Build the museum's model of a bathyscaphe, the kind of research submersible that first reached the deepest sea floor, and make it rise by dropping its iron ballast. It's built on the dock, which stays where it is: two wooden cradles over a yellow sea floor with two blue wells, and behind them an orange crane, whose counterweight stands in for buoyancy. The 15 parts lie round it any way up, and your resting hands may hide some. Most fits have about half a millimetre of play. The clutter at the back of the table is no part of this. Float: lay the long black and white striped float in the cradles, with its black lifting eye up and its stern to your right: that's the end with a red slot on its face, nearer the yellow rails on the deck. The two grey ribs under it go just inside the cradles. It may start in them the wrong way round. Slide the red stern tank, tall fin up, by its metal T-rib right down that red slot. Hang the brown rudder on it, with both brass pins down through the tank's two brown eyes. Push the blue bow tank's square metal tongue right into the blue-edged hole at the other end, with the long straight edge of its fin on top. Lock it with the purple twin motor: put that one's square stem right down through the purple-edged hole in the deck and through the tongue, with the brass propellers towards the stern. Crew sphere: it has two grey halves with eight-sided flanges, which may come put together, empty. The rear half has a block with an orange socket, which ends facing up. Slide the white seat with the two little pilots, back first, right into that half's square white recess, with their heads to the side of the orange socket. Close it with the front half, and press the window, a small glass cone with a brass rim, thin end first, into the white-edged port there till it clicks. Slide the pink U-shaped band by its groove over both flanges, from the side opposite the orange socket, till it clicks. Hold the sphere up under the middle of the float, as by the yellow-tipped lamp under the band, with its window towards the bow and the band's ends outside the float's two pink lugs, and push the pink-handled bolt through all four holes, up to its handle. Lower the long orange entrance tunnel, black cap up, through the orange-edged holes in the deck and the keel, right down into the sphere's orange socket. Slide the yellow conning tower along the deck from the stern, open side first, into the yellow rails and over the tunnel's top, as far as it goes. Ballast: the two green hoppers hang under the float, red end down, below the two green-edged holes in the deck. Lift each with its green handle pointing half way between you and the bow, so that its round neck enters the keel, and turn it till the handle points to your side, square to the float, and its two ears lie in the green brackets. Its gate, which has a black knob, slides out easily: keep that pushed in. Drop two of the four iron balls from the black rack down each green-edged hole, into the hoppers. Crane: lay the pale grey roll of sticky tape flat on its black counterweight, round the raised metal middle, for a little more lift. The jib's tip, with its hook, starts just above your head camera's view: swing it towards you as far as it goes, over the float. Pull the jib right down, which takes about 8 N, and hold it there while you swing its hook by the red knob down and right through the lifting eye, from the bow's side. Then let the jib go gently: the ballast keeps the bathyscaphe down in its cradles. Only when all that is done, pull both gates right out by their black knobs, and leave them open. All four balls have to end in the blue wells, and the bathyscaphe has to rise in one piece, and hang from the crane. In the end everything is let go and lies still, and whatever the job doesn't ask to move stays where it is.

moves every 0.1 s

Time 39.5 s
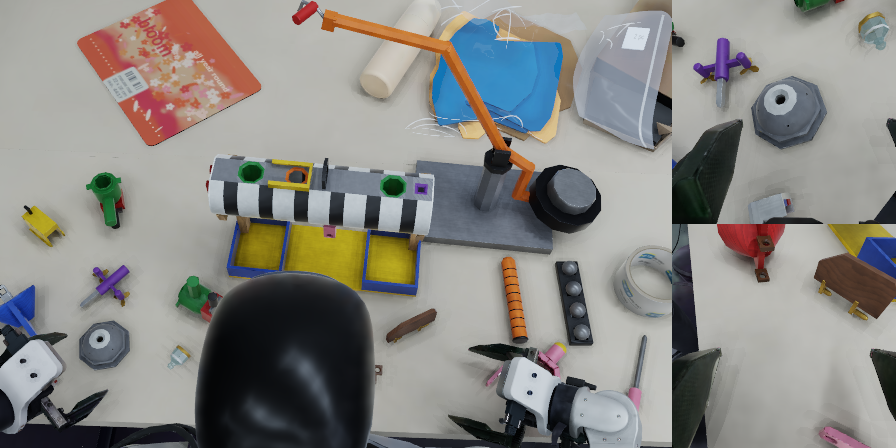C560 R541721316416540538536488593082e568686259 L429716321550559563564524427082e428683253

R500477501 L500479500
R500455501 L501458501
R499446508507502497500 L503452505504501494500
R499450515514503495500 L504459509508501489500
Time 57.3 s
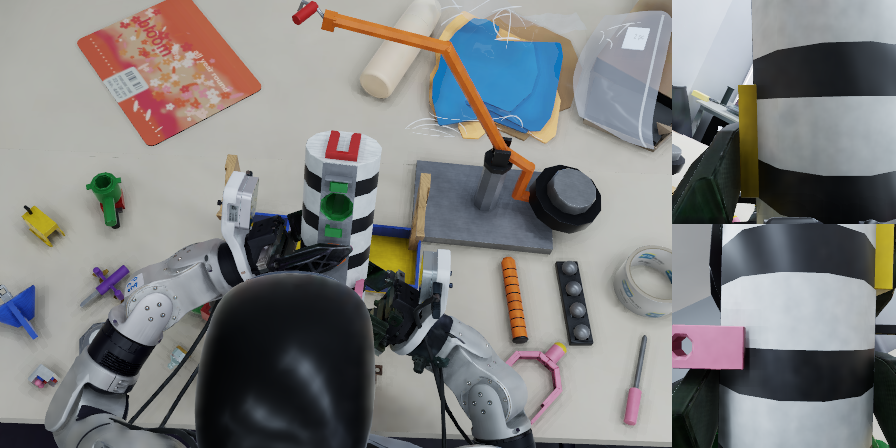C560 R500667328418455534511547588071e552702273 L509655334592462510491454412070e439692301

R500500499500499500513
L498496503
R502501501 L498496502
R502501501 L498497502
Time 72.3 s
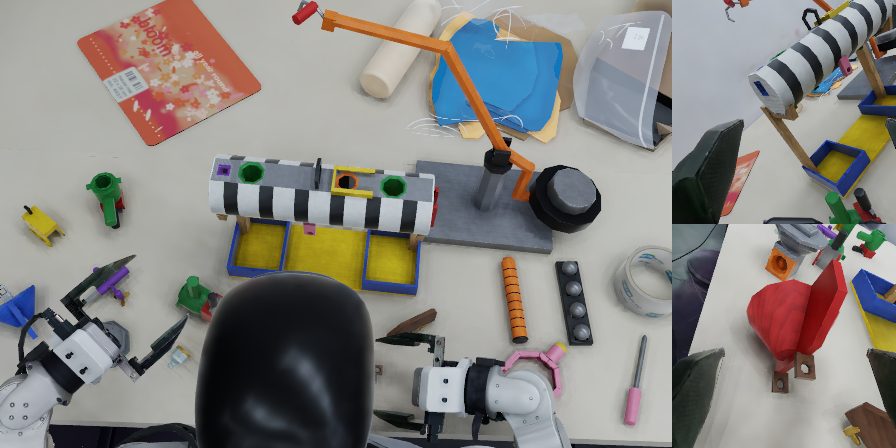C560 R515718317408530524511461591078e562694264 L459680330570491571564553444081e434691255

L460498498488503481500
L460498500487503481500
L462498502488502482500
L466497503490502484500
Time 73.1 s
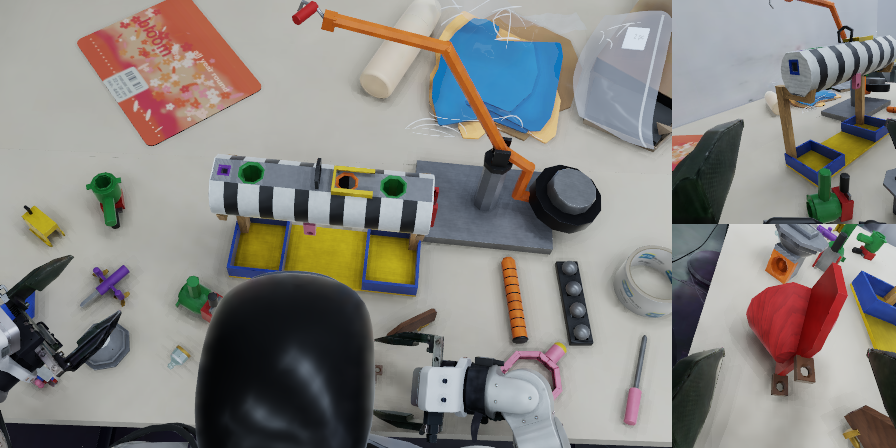C560 R515718317407530523510461591078e562694264 L440680331571483568570512430081e428688260

L484496503497500495500
L485496502497500496500
L486497501497500496500
L487497502497499496500
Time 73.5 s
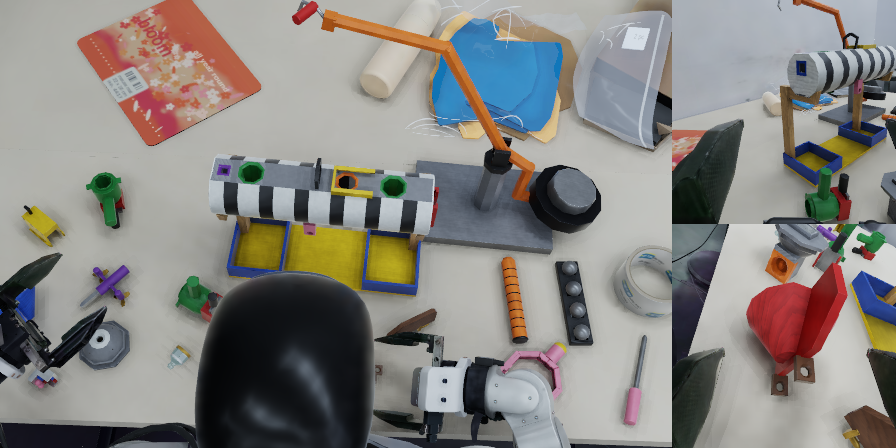C560 R515718317407530523510461591078e562694264 L437680332571481568570506429081e427687262

L487497502498499496500
L489497501
L492497501
L495497500
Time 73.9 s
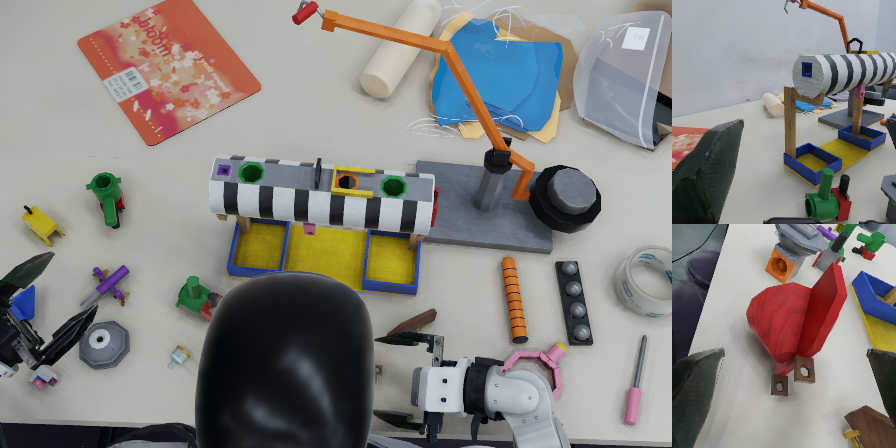C560 R515718317407530523510461591078e562694264 L435680332570480568570501428081e426687263

L496497500
L496496500
L496496500
L496497500
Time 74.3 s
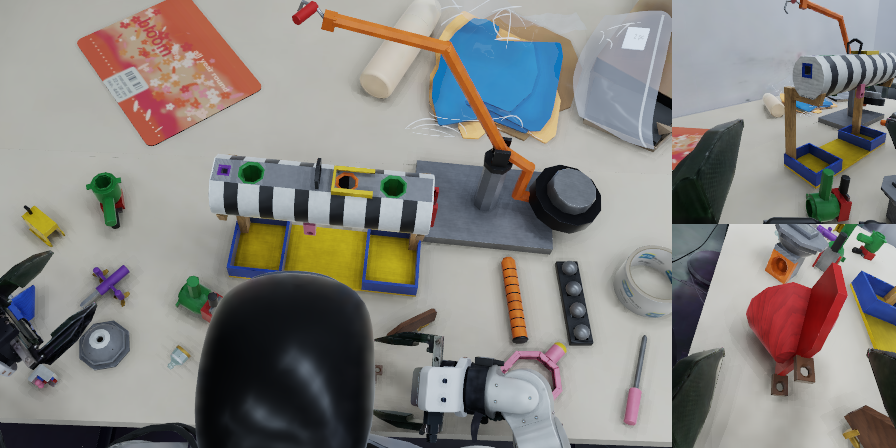C560 R515718317407530523511461591078e562694264 L434680332570480568570502428081e426687263

L497498500
L498499500
hold
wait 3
R494502502
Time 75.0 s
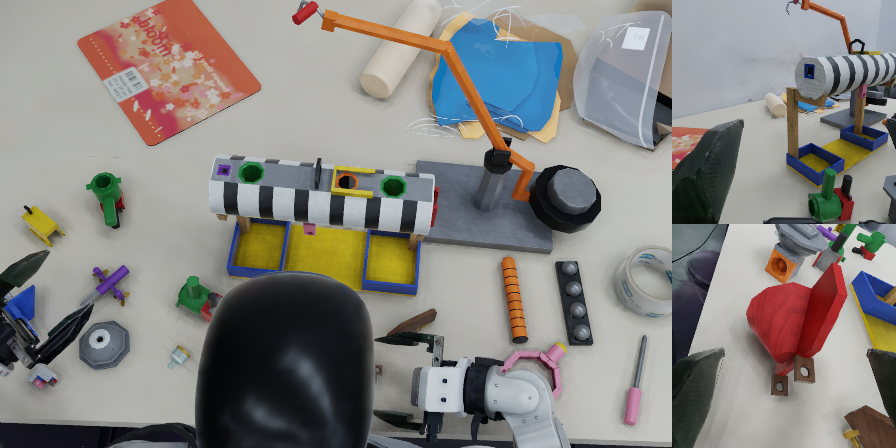C560 R514718318407530523511461591078e562695264 L434679332570480569570502429081e426686263

R487504504
R483505504
R483506503
R488505502
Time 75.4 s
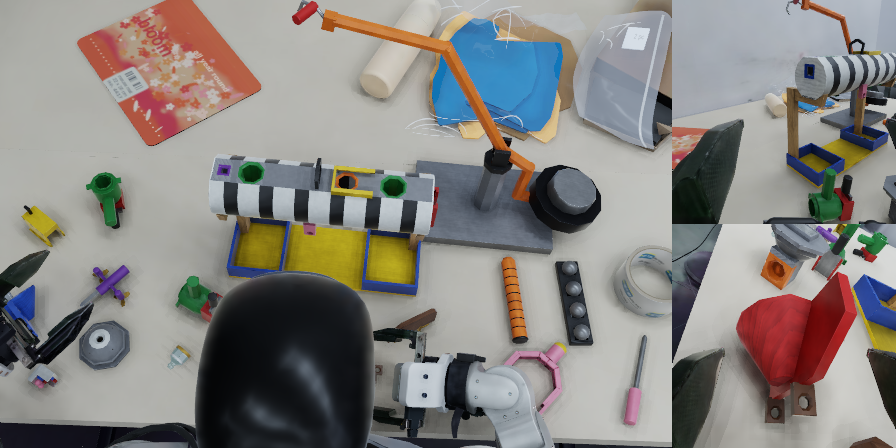C560 R509719319407529524511461591078e559697266 L434679332570480569570502429081e426686263

R490504501
R491504501
R491504501
R494503501
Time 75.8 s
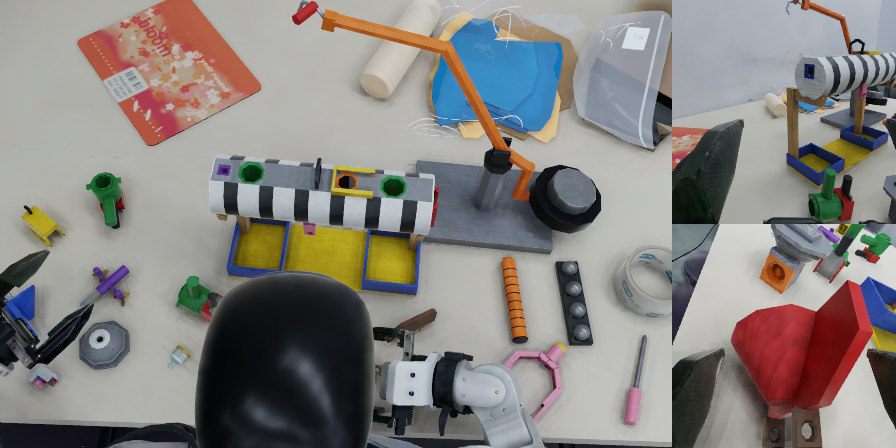C560 R506720320407529524511460591078e558698267 L434679332570480569570502429081e426686263

R494503501
R493503501
R492503501
R493503500
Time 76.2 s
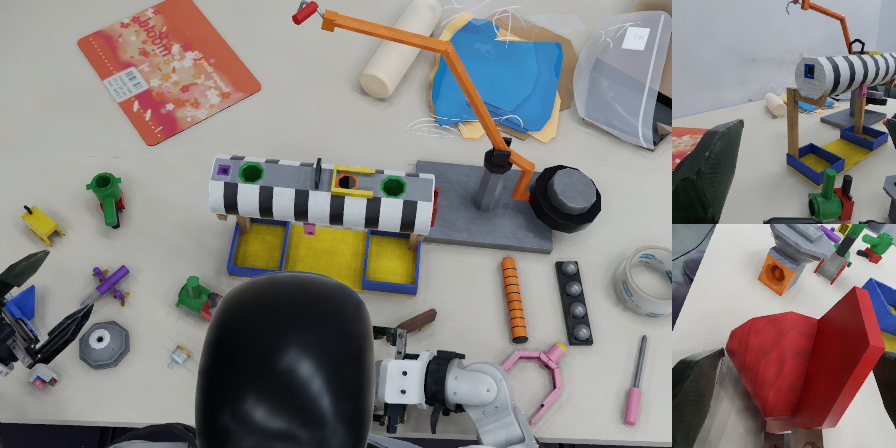C560 R504721321407530524511460591078e557699267 L434679332570480569570502429081e426686263

R496503500
R498502500
hold
hold
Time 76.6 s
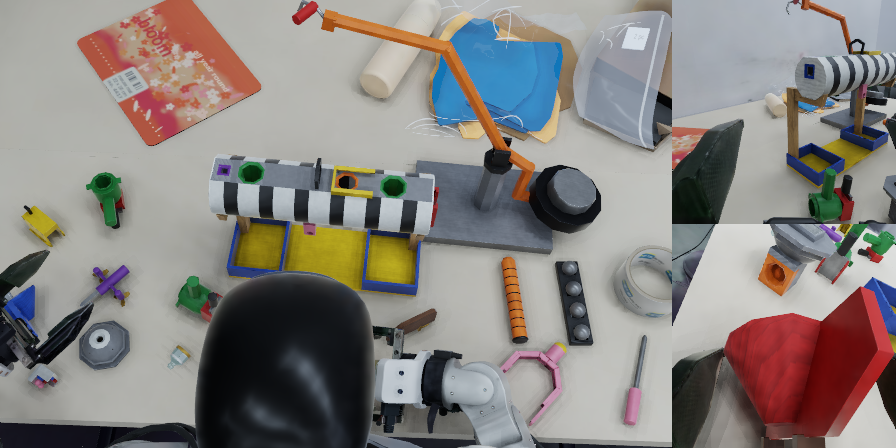C560 R503721321408530524511460591078e557699268 L434679332570480569570502429081e426686263

R498501499
hold
hold
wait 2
R500500500500500500494
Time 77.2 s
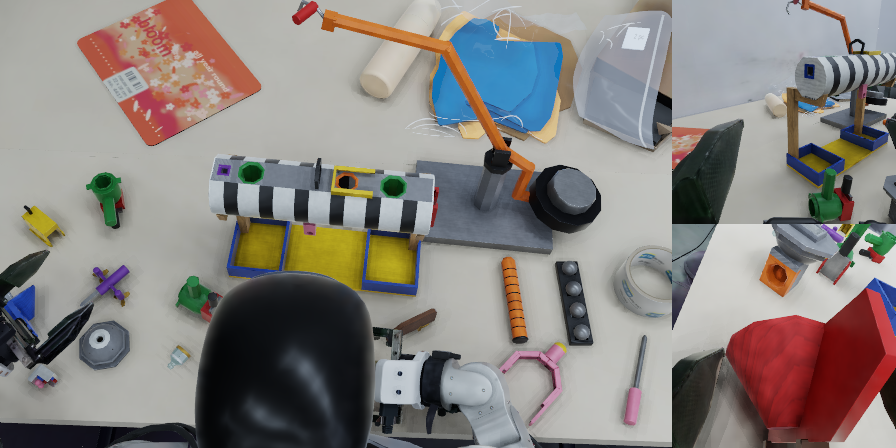C560 R503721321407530523510461591077e556699268 L434679332570480569570502429081e426686263

R500500500500500500494
R500500500500500500488
R500500500500500500488
R500500500500500500488
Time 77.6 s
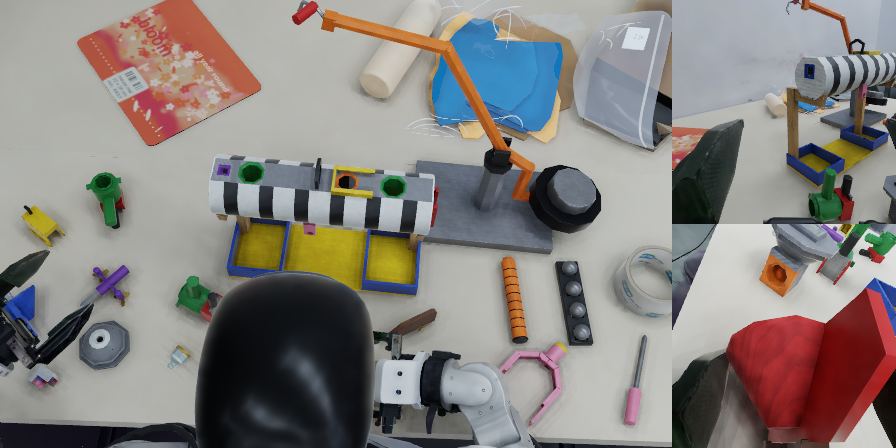C560 R503721321407530523510461591068e556699268 L434679332570480569570502429081e426686263

R500500500500500500488
R500500500500500500494
R500500500500500500494
R500500500500500500494
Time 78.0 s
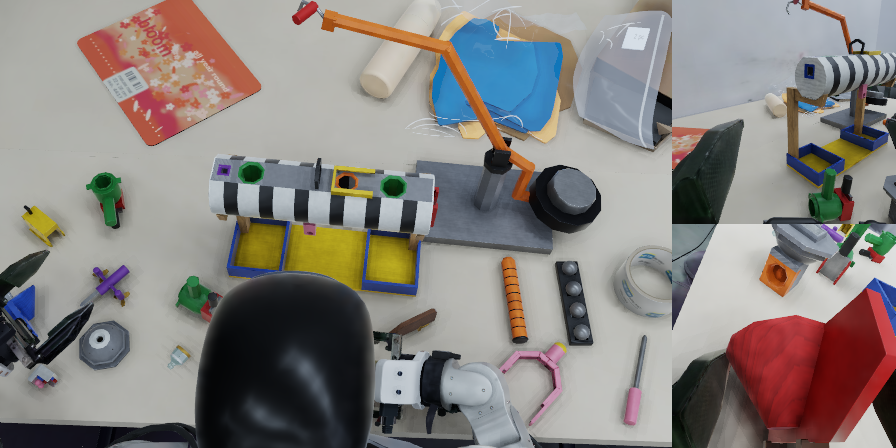C560 R503721321407530523510461591068e557699268 L434679332570480569570502429081e426686263

R500500500500500500504
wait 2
R501485500
R502471500
R509454505500499498500
R515447510499499497500
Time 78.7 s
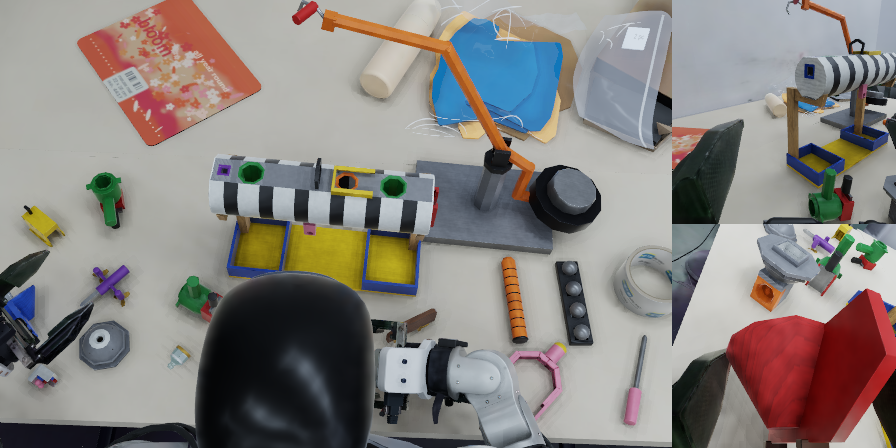C560 R504714321408532523509461592068e559697268 L434679332570480569570502429081e426686263

R521445514499498495500
R525446516498499495500
R528448518497499494500
R529449520497500495500
